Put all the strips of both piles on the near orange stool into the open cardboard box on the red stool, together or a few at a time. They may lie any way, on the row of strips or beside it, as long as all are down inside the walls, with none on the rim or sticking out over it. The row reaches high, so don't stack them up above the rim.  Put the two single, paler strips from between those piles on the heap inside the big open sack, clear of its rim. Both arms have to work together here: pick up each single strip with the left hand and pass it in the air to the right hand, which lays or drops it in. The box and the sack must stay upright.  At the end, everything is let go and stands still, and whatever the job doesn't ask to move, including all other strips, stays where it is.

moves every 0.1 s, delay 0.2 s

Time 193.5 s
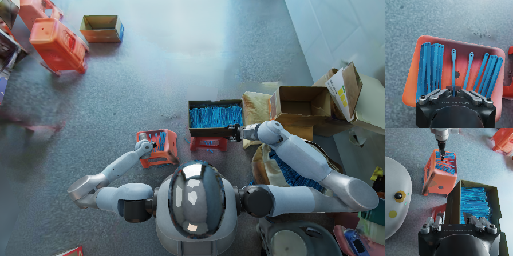C572 R537759324448583523491468594042e640686242 L423842325494597525597500524006e373732244

L500500500500500500495
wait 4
L500493500
L501486500
L510472501503507500495
L518463501505512500495
L526460499506516500495
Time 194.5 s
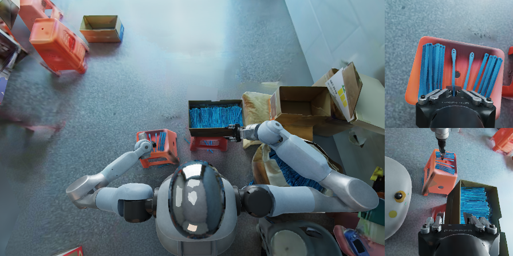C572 R537759324448583523491468594042e640686242 L424837324494596526598500521006e371729244

L530461498506519499495
L531462497506519499495
L529461498507519500495
L532462498507519500495
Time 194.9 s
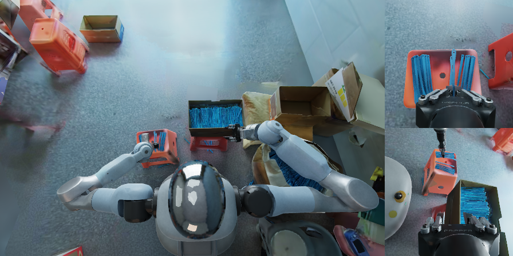C572 R537759324448583523491468594042e640686242 L433821324502594535600499497006e367721243

L531463498507519500495
L533465498507519499495
L532467498506519499495
L533469499506518500495
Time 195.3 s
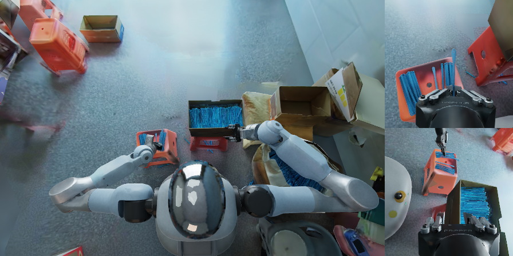C572 R537759324448583523491468594042e640686242 L445807323512590542596501471006e365714242

L533470501507518500495
L537472501507519499495e499494511
L535473501507519500495e499495513
L534476502506517501495
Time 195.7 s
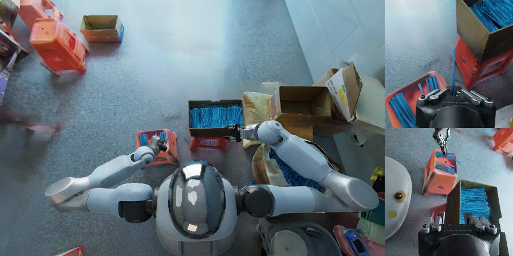C572 R537759324448583523491468594042e640686242 L458796322525586545585504447006e364711244

L534478503506516500495
L535480503506516499495
L533482503506516500495
L534483504506516500495
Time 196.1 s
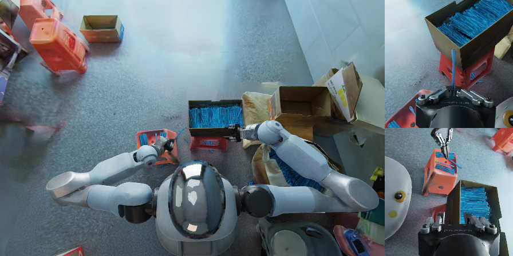C572 R537759324448583523491468594042e640686242 L471788322535582545570509429006e365709251

L535484505506516500495
L534486505506516500495
L534488506506515500495
L533489506506515501495
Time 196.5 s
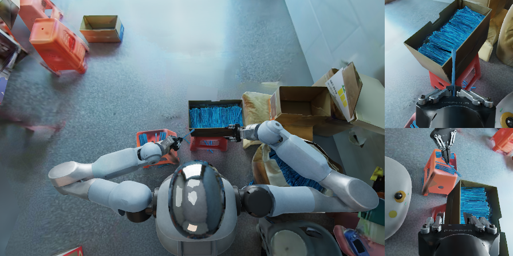C572 R537759324448583523491468594042e640686242 L485782323546578542552515416006e367707263

L534490506506515501495e512495536
L534491507506514500495
L534492508505514500495
L534492507505514500495
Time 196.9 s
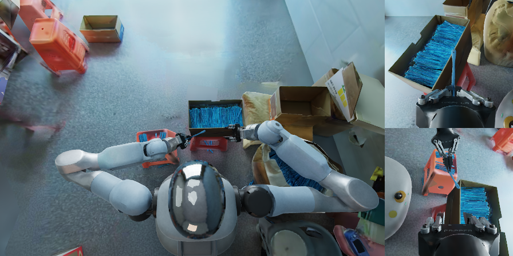C572 R537759324448583523491468594042e640686242 L499778324554575538534522408006e371706276

L534491508506514500495e518487537
L534489505505513500495e520483538
L531487505505512501495
L532480502504508501495
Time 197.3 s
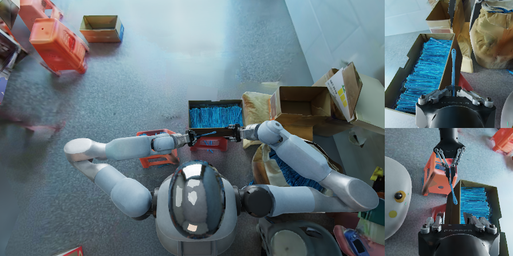C572 R537759324448583523491468594042e640686242 L513775326561573531515528405006e379704289

L532475500503506500495
L529473497502504499495e521480528
L522475497e520470526
L514482498
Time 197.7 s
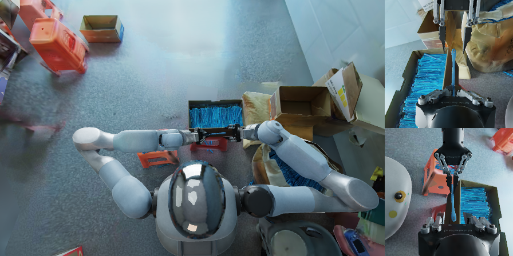C572 R537759324448583523491468594042e640686242 L525767325564572528507531405006e387700299

L510488498
L505495498e507487507
L503496499e505487505
hold
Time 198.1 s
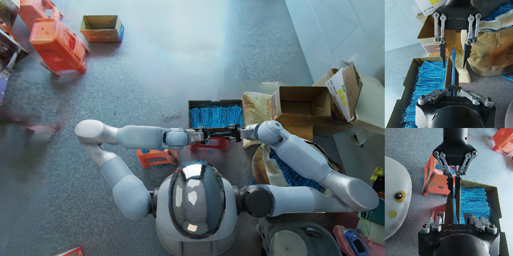C572 R537759324448583523491468594042e640686242 L529762324564571528507531405006e391694304

L501499498
L501499498
L501499498
L501499499
L501499499
hold
L501499499
L501499499
L501500498
L501500498
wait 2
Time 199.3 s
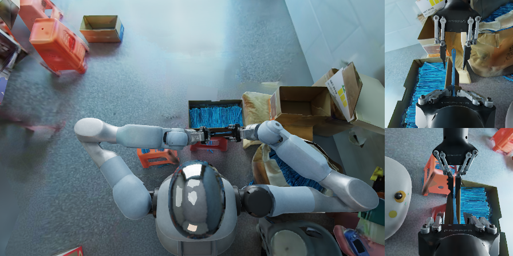C572 R537759324448583523491468594042e640686242 L529762324564572528506532405006e392691305

hold
R500500501500500500460
R499500501500500500460
R500500501500500500469
R501500501500500500489
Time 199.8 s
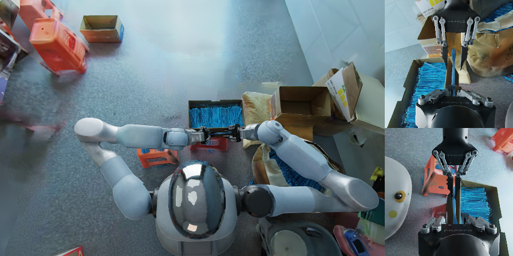C572 R537759324448583523490468594011e640686242 L529762324564572528506532405006e392691305

R501500501500500500494
R500500501500500500494
R500500501500500500494 L500499500500500500515
L499499500500500500515
L495500500500500500512e500481501
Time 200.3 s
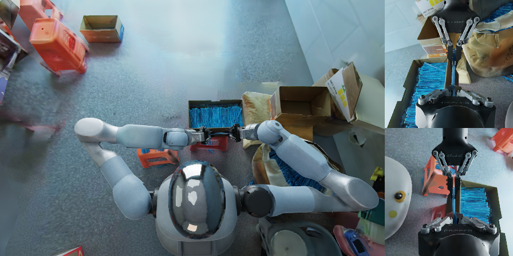C572 R537759324448583523490468594007e640686243 L529762324564571528506532405007e392690305

L491500500500500500505e498475498
L479503502
L472505500
L467510499499496501500e478487476
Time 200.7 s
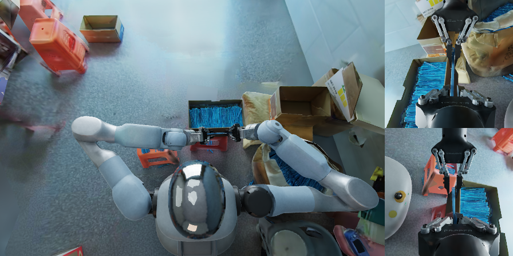C572 R537759324448583523490468594007e640686243 L524762324564571528506532405018e388684302

L466512499498494501500e481487477
L466516499496491501500
L468519500495488501500
L470522498494486500500
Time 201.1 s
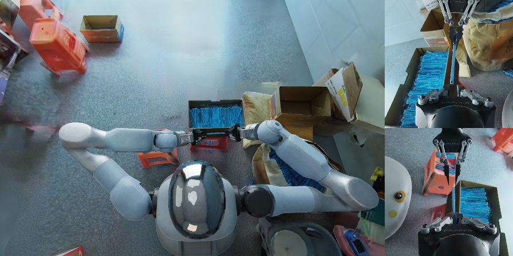C572 R537759324448583523490468594007e640686243 L512767324561573531513529405018e382683295

L470524498494485500500
L470524498494485501500e493502489
L471523497494485501500e495499491
L471522499495486501500
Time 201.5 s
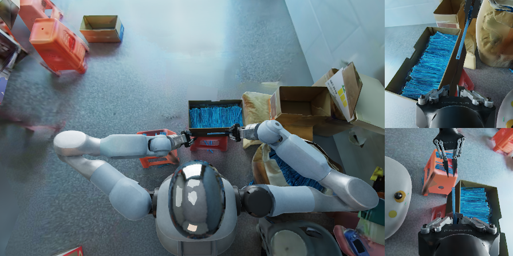C572 R537759324448583523490468594007e640686243 L500776324553576537533522408018e376686288

L471523499494486500500
L470524498494485500500
L469524500494484501500
L469524499494485501500e495505491
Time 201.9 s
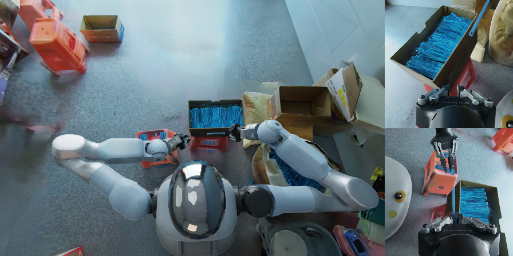C572 R537759324448583523490468594007e640686243 L489785324545580541551515415018e374688284

L469523501494485501500
L468524501494485501500
L469523501495485501500
L468524500494484501500
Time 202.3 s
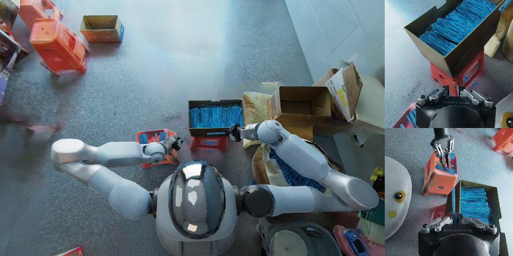C572 R537759324448583523490468594007e640686243 L476795324533584542569508429018e371691280

L469524500494485501500
L469524502495485501500
L468523502495484501500
L468523501494484501500e495511487
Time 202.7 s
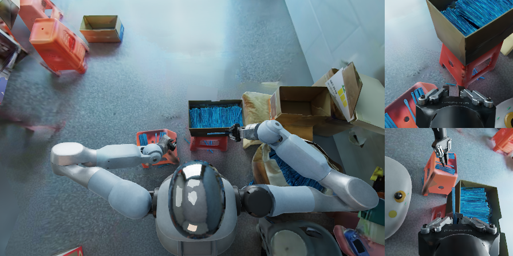C572 R537759324448583523490468594007e640686243 L466804324525588541581504442018e370693277

L468523501495485501500e496511487
L468524501495485501500
L468524501494485501500
L467523502495485501500
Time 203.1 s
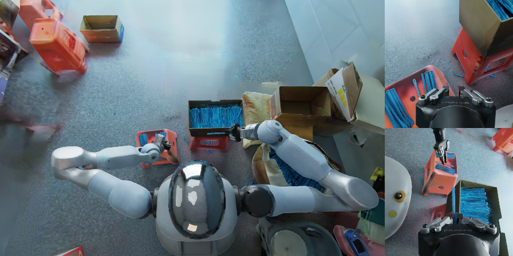C572 R537759324448583523490468594007e640686243 L454813323515591538592501461018e369697274

L467522503495484501500
L467523501494484501500
L467522503495485501500e499509494
L479514503498491501500e499507494
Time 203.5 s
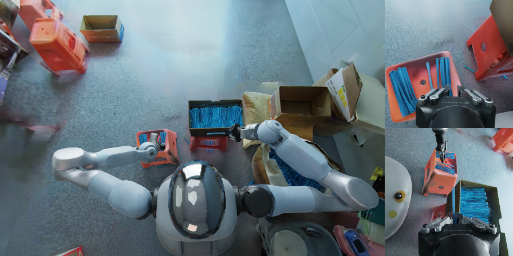C572 R537759324448583523490468594007e640686243 L442822323507594532598499482018e368699273

L481513502498492501500
L482514501497491501500
L480514502497491501500
L488508502498495501500
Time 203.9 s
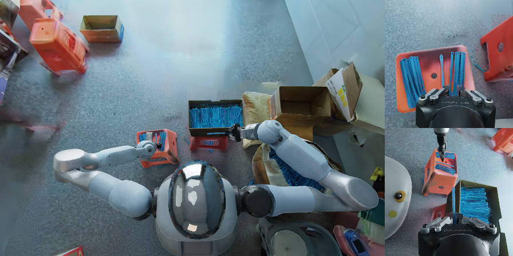C572 R537759324448583523490468594007e640686243 L434828324502596528600500495018e368701272

L493508503
L496510502500498500500
L495511501
L496509501499498500500
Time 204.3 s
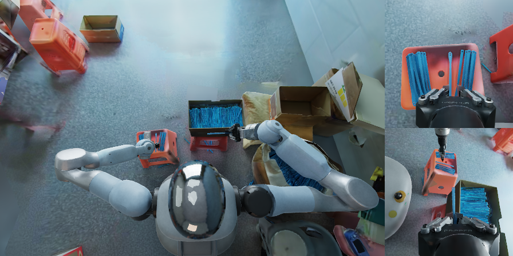C572 R537759324448583523490468594007e640686243 L431832324499596527600500500018e369702273

L497507501
L497506502e500506498
L497506502500499500500e500506497
L496506502
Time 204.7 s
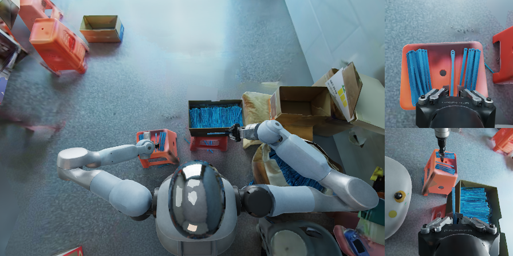C572 R537759324448583523490468594007e640686243 L430835324499597525600500502018e370704274

L496505502
L498503501
L499501502
hold
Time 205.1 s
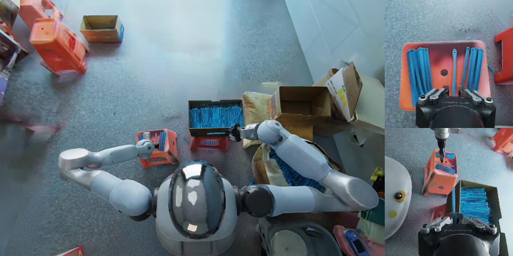C572 R537759324448583523490468594007e640686242 L429837324499597525600501503018e370705273

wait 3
R506500502499502500494e500500495
R522501507497507501494e501501484
R545501512495513503494e501502467
R567500515494518504494e499503453
R587500511492523506494e495504443
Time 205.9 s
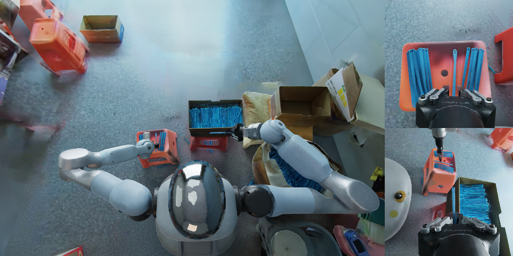C572 R545759326448582524499472596007e640687235 L429837324499597525600501503018e370705273

R601498503492526508494e489504435
R613496491493529509494e483504430
R617494475494530510494e476504428
R616492459496530511494e469504430
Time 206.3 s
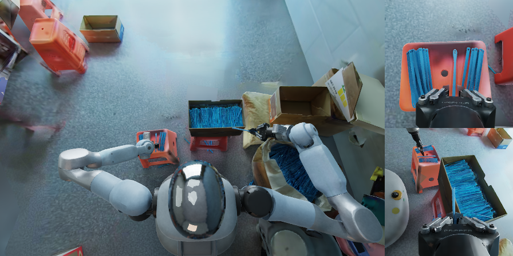C572 R589757323448578534539486591007e633688208 L429837324499597525600501503018e370705273

R608491446498529511494e464503435
R596491436499527509494e461502442
R581491432501524508494e461502450
R562492437502520506494e465502460
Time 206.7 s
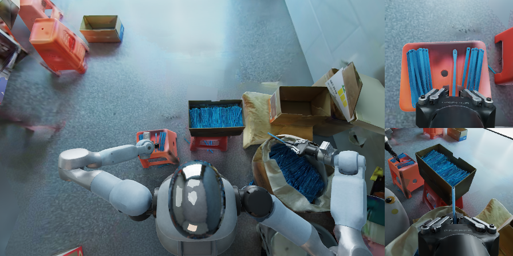C572 R625753303452573550568495573007e621690186 L429837324499597525600501503018e370705273

R545495448501516504494e472501471
R524496468501509503494e483500484
R510498487500504501494e493500494
R502500497
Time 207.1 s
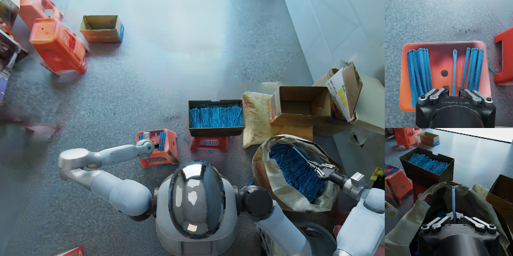C572 R643751282460568561583498556007e610690174 L429837324499597525600501503018e370705273

hold
hold
hold
hold
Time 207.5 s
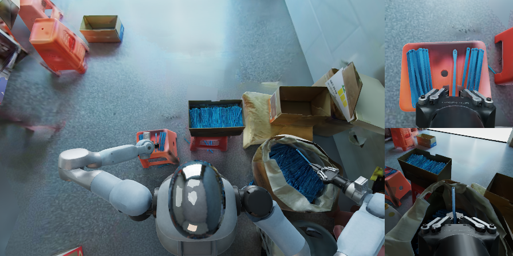C572 R643750282460568561583499555007e609690173 L429837324499597525600501503018e370705273

hold
R500500500500500500536
R500500500500500500536
R500500500500500500529
R500500500500500500511
hold
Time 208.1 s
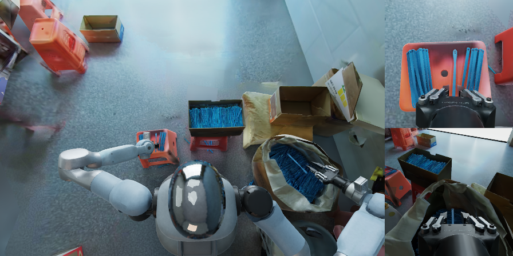C572 R643750282460568561583499555040e609690173 L429837324499597525600501503018e370705273

hold
hold
hold
hold
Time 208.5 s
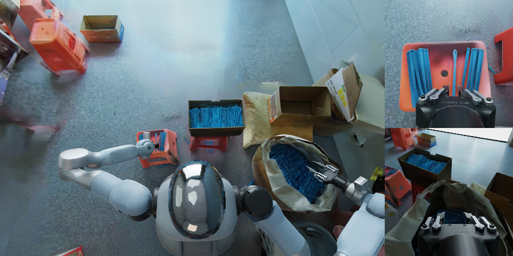C572 R643750282460568561583499555042e609690173 L429837324499597525600501503018e370705273

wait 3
R496501506500498500500e503501503
R485504522499494499500e511501511
R467507543499488497500e522501522
R446508559499482495500e531500533
R427509567499478493500e536500544
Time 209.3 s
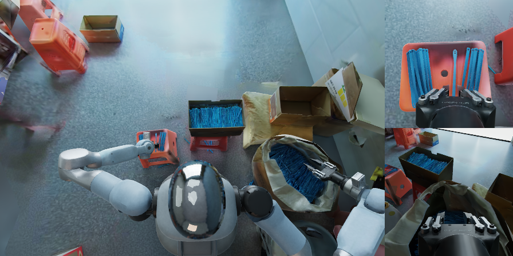C572 R638752290458570558579498561042e614690179 L429837324499597525600501503018e370705273

R409509568500474492500e538499554
R395509560502472490500e537498562
R386508548503470489500e533497567
R380506532505469489500e528496572
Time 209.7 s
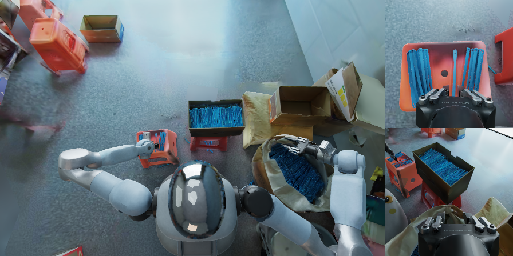C572 R607756318451576542555489583042e629690198 L429837324499597525600501503018e370705273

R383504516507470490500e520495571
R392503500507472492500e513494567
R405501490507475493500e508494561
R423500484507479494500e503495552
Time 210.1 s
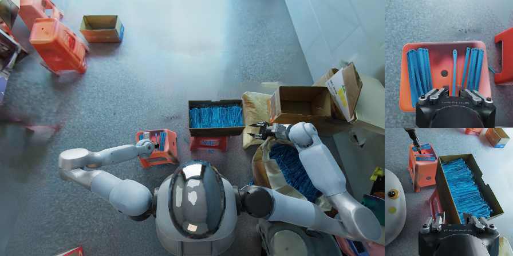C572 R562759329449581528515476596042e639688224 L429837324499597525600501503018e370705273

R443499482506484496500e500496538
R466499487503490498500e499498522
R486500493501496500500e500499509
R497500499
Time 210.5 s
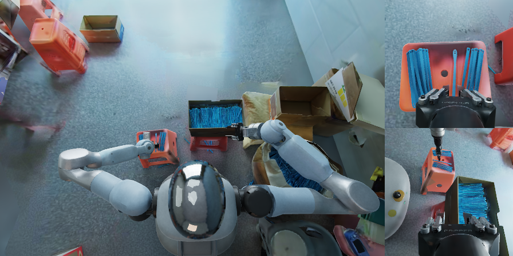C572 R538758324449583523491468594042e640686241 L429837324499597525600501503018e370705273

hold
hold
hold
L501502500
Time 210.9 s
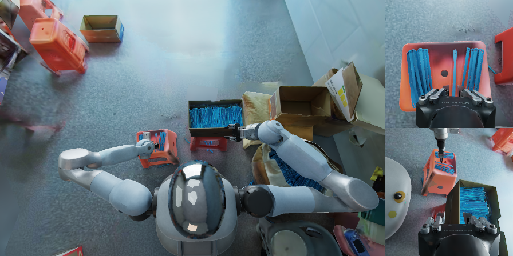C572 R537758324448582523491468594042e640686242 L429837324499597525600501503018e370705274

L501505501
L501506501
L500506500
L500506499
L499507498
